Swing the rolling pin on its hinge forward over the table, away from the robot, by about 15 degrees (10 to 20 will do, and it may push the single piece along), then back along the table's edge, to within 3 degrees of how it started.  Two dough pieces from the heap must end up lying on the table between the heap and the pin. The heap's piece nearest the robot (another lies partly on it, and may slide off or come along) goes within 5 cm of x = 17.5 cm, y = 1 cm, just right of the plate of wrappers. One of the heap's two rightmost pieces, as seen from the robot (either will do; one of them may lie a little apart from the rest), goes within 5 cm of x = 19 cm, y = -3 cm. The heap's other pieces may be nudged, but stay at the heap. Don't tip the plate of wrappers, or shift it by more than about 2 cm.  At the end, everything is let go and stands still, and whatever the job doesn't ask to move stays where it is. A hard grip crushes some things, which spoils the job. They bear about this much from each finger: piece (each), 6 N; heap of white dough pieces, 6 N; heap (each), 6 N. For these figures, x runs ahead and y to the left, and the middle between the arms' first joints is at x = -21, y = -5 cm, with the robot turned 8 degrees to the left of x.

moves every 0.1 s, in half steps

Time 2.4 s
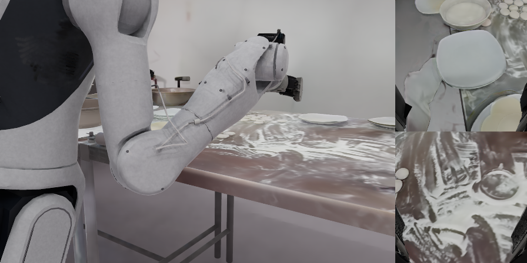C512 R553523492533531589594501465121e476546400 L450516599569528567569502428121e365541504

R490504500494496499500
R479508497491490497500
R461512495483482492492
R451518492474478491492
R445518494472476490490
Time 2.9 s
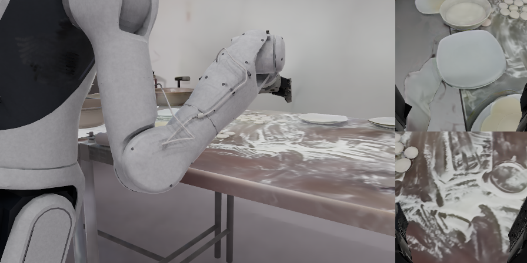C512 R545526491523542588597493478113e480543394 L450516599569528567569502428121e365541504

R444518492472476490494
R441520492472474490491e547464441
R441520492472472490493e558454432
R440524490470472489490
R441524492470474489494
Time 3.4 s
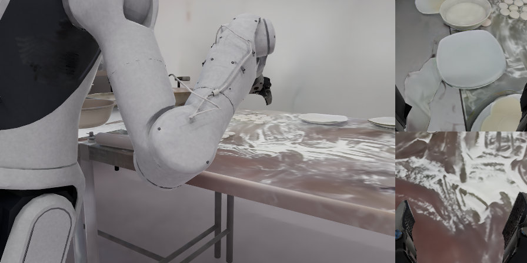C512 R532530489510560579599483501102e490536384 L450516599569528567569502428121e365541504

R439522493472474490491e567440459
R442518493472474490494e577426457
R444522489470474489491
R444520489472474490494
R443518491472474490491e578418498
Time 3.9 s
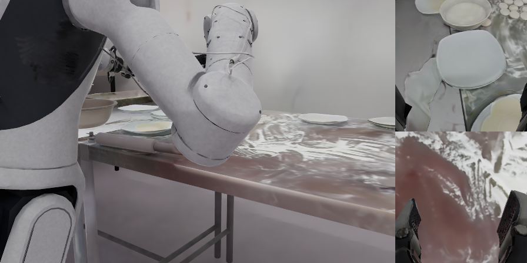C512 R517536487499578563594479528089e506523378 L450516599569528567569502428121e365541504

R444518492472472490494e587402504
R444520489470472489491
R446518491470472489493
R442516493473472489491e549470561
R444512497476474490494e557444563
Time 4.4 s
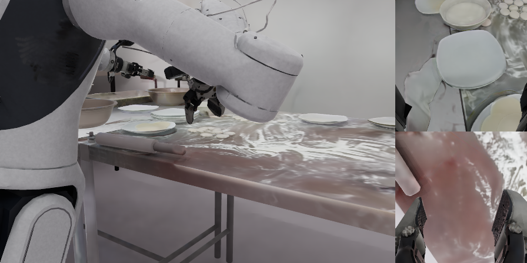C512 R500542484493592538581484556075e523506388 L450516599569528567569502428121e365541504

R449514493475474488491
R452512494475474488494
R453512495473474489484e546416589
R459512496475476488487e536420592
R473506499483484490491
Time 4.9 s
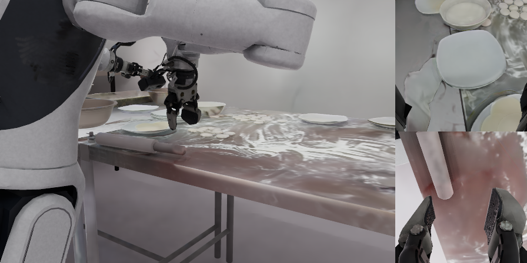C512 R488546482494599515566493575057e534490407 L450516599569528567569502428121e365541504

R478504500487486492500
R479508497487488495500
R479508497488488493500
R484506498491492494500
R487504499492494496500
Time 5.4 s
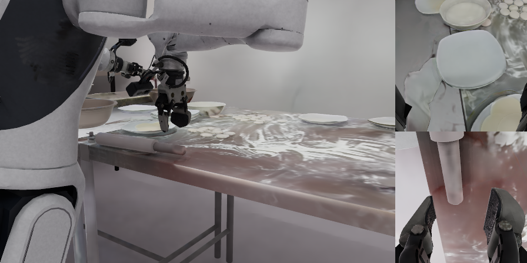C512 R482548481498600505559497581056e535483418 L450516599569528567569502428121e365541504

R492502498494496499500
R492502498494494499500e500468524
R490504500493494497500e499462530
R491504501494494495500
R493502500496496498500
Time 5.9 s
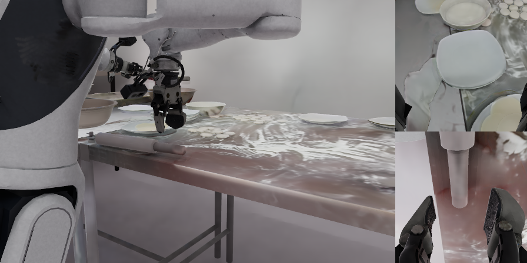C512 R479549481499600500555501584056e535477425 L450516599569528567569502428121e365541504

hold
Re499480506
Re499480506
R504500502
hold
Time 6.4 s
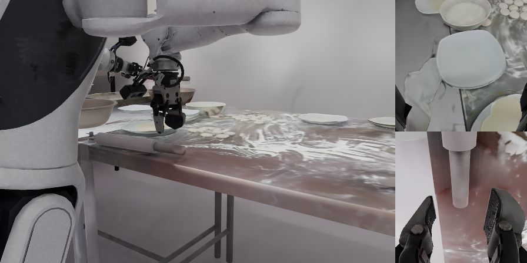C512 R479549480499600499554501584056e535475426 L450516599569528567569502428121e365541504

hold
hold
hold
hold
hold
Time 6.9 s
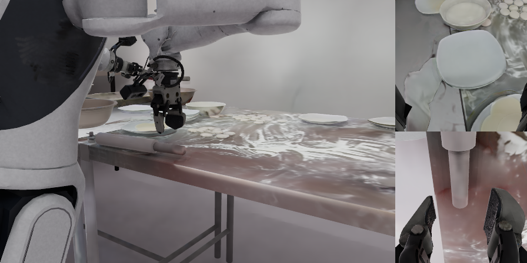C512 R479549481500600499554501584056e535475426 L450516599569528567569502428121e365541504

hold
R504514495
R510528490
R512550485
R507564486e500498500
R504556488497502499467e498488511
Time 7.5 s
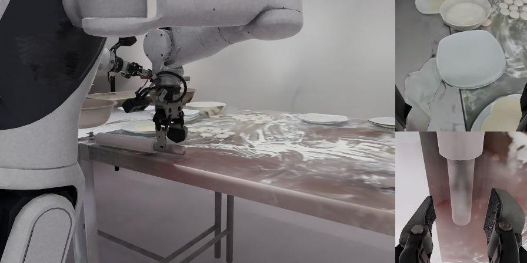C512 R481559479499600499554501584050e535477425 L450516599569528567569502428121e365541504

R507536496498502497467
R503518501500500500478
R500506500500498500495
R507504510498496501500e497476514
R512504518498490501500e496470519
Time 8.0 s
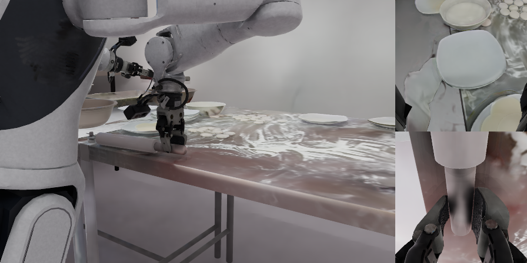C512 R482562480499600499552502585025e534474427 L450516599569528567569502428121e365541504

R524502539500484500500
R529502546499482498500
R521502534501488497500
R516502528502490499500
R515502529500488500500
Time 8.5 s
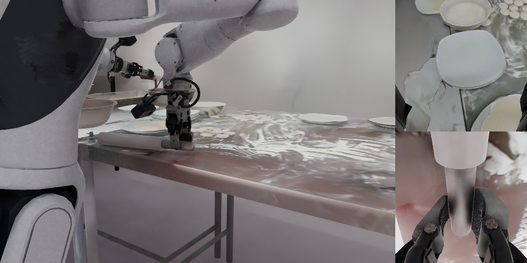C512 R486562488500600499542501591025e533471431 L450516599569528567569502428121e365541504

R514502527500490500500e492484520
R512502521500492500500e494484519
R510500518499494498500
R507502514499494498500
R507502514
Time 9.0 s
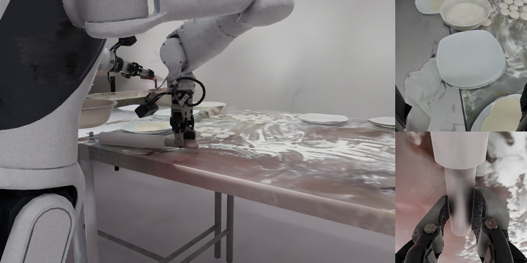C512 R489562494500600498534502594026e532469436 L450516599569528567569502428121e365541504

R507502514500496500500
R507502514500494500500
R507500510
R505500504
hold
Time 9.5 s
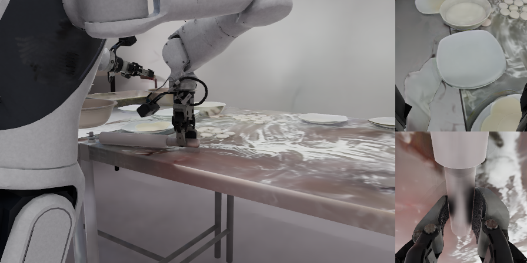C512 R490562496499600498531502595026e532469437 L450516599569528567569502428121e365541504

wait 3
R498502487502506499500
R493502476502510499500
R484502455500516500506
R478502447498520501500
R484502458498514501500
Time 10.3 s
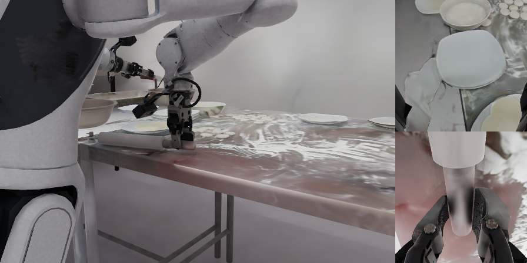C512 R487562489500600500542500591026e533469432 L450516599569528567569502428121e365541504

R484502465498510501500
R483500468497510499500
R483500468498510501500
R486502473500508500500
R488502479500506500500e499486498
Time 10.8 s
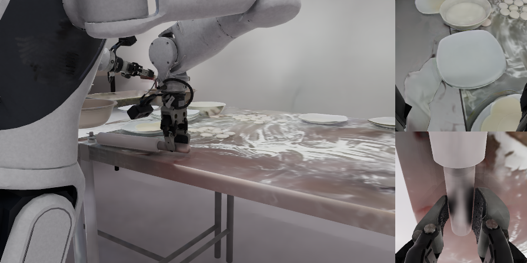C512 R484562483500600499550501586026e534470430 L450516599569528567569502428121e365541504

R490500482498506501500e498482501
R492500484
R492502484500506500500
R490502482500506500500
R491500487
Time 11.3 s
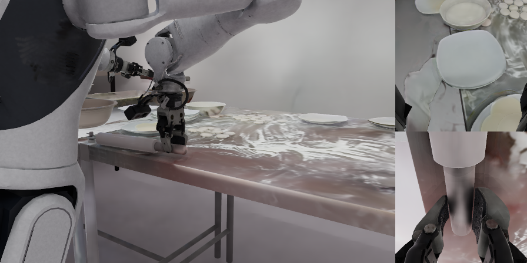C512 R482562479500600499554501584026e534468429 L450516599569528567569502428121e365541504

R494500492
R497500495
R498502497
R498502497
R498500497
R498500497
R498500497
hold
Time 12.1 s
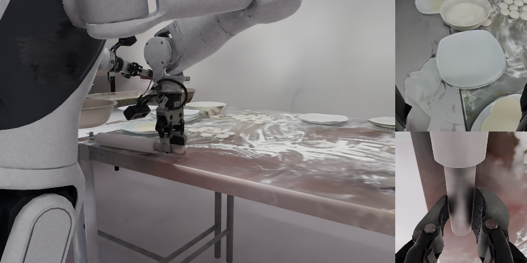C512 R482562479500600499554501584026e534468429 L450516599569528567569502428121e365541504

hold
R499500498500502500521
R500500500500502500521
R500484500500500500515
R498470501
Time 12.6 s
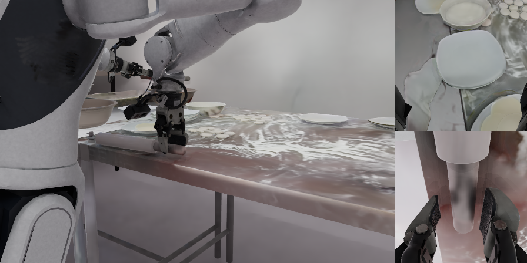C512 R481561478500600498555502583045e534467429 L450516599569528567569502428121e365541504

R503454512503504501500
R508446519503510501500e494460492
R521464534502522499500e493466504
R531486549503532498500
R532498551502538499500
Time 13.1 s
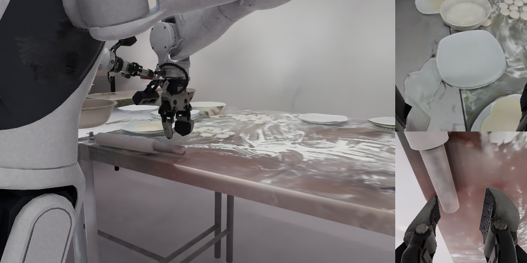C512 R485553484499600498569502572046e533462429 L450516599569528567569502428121e365541504

R529502550502538499500
R530504552502538499500
R529504550500538500500
R529502550500538500500
R529502550502536499500e490496528
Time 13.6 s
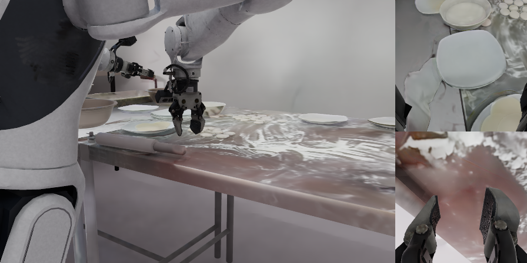C512 R493554496499600498589502545046e531463434 L450516599569528567569502428121e365541504

R530502552502536499500e490496528
R533502552502538499500
R530504552502538499500
R528504551502538499500
R528504551501538502500
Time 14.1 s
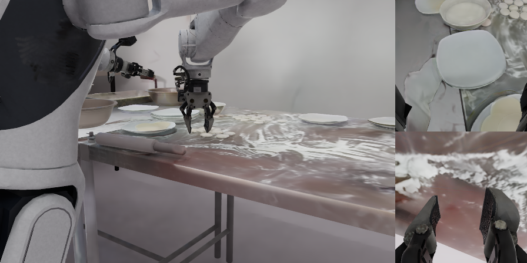C512 R500555508499600499599501512046e529464441 L450516599569528567569502428121e365541504

R530504552501538502500
R530504552502538499500
R528502551502538499500
R528502551502536499500
R530502552502536499500
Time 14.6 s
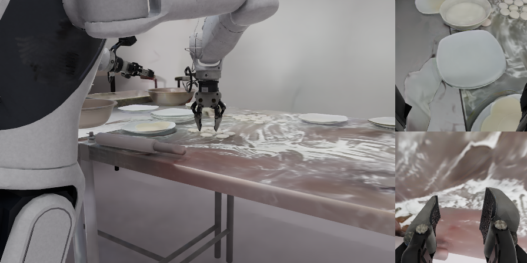C512 R508556520499600500598501479046e526468448 L450516599569528567569502428121e365541504

R529504550500538500500
R529504550501538502500
R527504550501538502500
R525502544502534499500
R516502530502522499500
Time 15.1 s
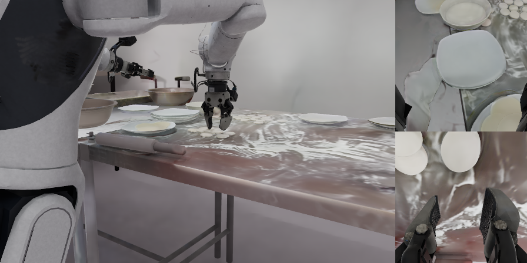C512 R515558531499600500587501450046e522472456 L450516599569528567569502428121e365541504

R512502525500518500500
R512500525500518500500e481498525
R511500524500516500500e481496522
R515498522501514497500
R512498518502512499500
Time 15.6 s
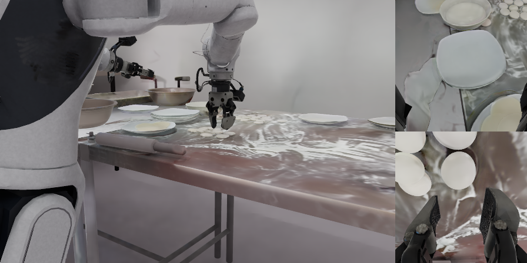C512 R518558535499600500580501439046e518472460 L450516599569528567569502428121e365541504

R505500511502508499500
R505500511500508500500
R505500514501508502500
R506500515501510502500
R502500511500506500500
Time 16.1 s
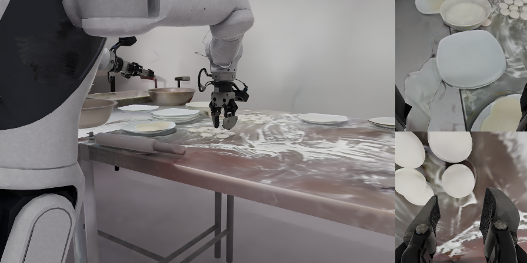C512 R520558538499600500575501434046e516474462 L450516599569528567569502428121e365541504

R499498506
hold
hold
hold
R501504502
R501510504
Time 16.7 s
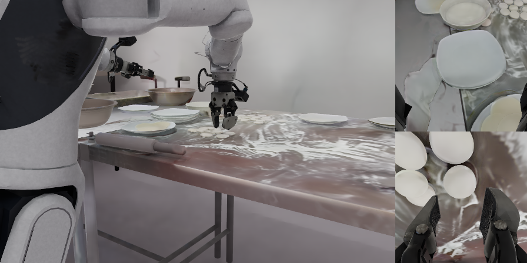C512 R520559539499600500574501433046e516474463 L450516599569528567569502428121e365541504

R501514504
R501514504
R501516502
R501512502
R501512502
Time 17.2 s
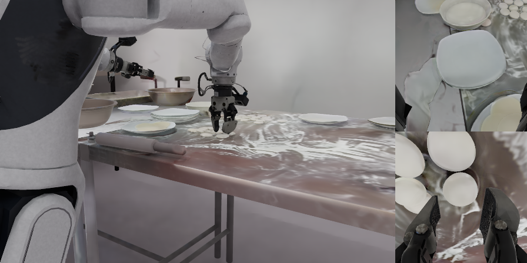C512 R520562539498600500574501433046e515476464 L450516599569528567569502428121e365541504

R501514502
R500514500
R498512501
R499510503
R499510503e496494505
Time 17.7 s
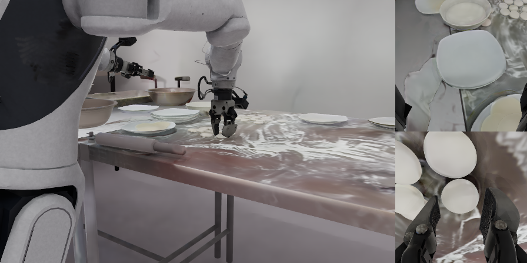C512 R520565539498600500574501433046e515478464 L450516599569528567569502428121e365541504

R501508502e496494505
R500500500500500500500
hold
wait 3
R503500501501500497500
R504500499
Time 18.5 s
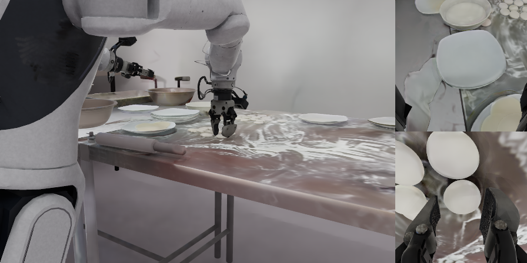C512 R520565539498600501574502433046e514477465 L450516599569528567569502428121e365541504

R504500499501500497488
R504500499499500498488
R503500501500500500492
hold
hold
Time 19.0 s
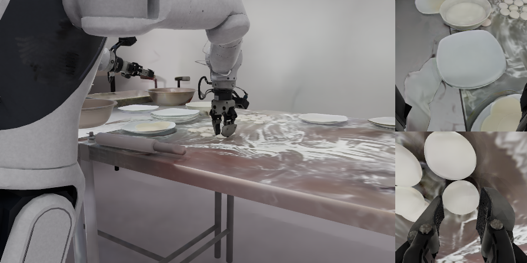C512 R520565539499600500574501433037e514477465 L450516599569528567569502428121e365541504

hold
R500494500
R500488500
R493476497
R487466495
R482470495
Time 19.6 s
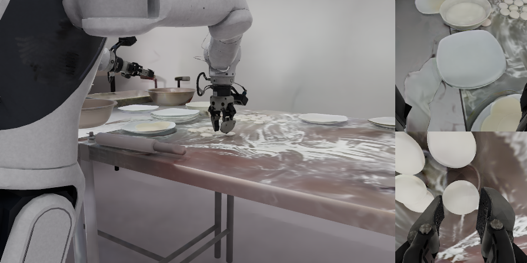C512 R519561538499600500574501433037e515474463 L450516599569528567569502428121e365541504

R479478495
R488488496
R496494501
R498496501
R498496501
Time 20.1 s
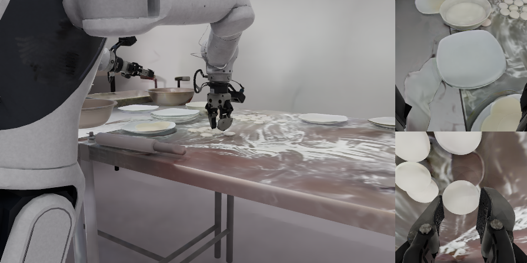C512 R517559537499600500574501433037e516472462 L450516599569528567569502428121e365541504

hold
R501496502
hold
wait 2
R484500494
R469502487500498500500
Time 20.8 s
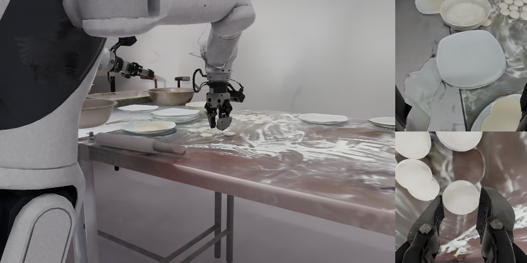C512 R515559537499600501574501432037e517472461 L450516599569528567569502428121e365541504

R447504478
R435504472500496500500
R439504474
R439504474500494500500
R436504471
